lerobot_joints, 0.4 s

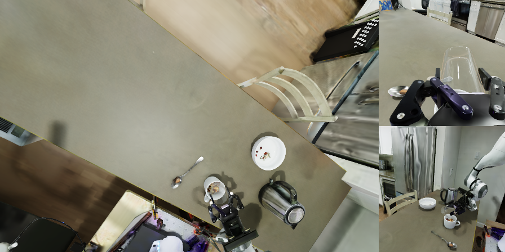R joints 3 -2 -28 -161 93 111 21, 414 50 134, 54 78 -31, 82 -57 0, 69. Camera 576 465 771, -1 -24 -97, 57 -80 19
{"j1.pos": 2.6, "j2.pos": -1.6, "j3.pos": -27.5, "j4.pos": -161.3, "j5.pos": 92.9, "j6.pos": 110.7, "j7.pos": 21.5, "grip.pos": 78}

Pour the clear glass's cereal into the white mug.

{"j1.pos": 2.1, "j2.pos": -14.9, "j3.pos": -24.8, "j4.pos": -162.5, "j5.pos": 81.6, "j6.pos": 124.9, "j7.pos": 36.5, "grip.pos": 32}
